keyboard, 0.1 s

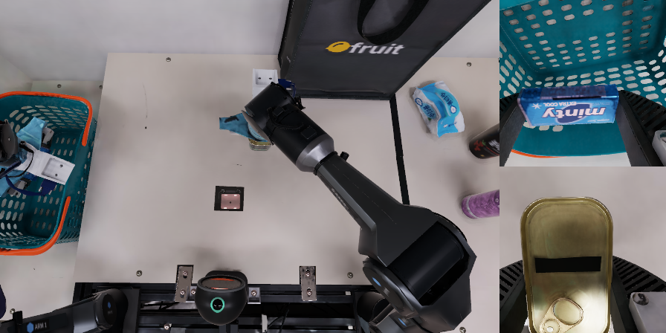R 30 613 250, -2 96 28, 100 2 -2, 53. L -479 645 185, -34 93 12, -33 0 -94, 78. Camera 860, 1 96 26, 100 -1 0

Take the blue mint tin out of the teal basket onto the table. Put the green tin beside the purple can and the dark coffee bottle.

R> d11 r4 e2 x41 L> d13 r9 w2 e2 x40
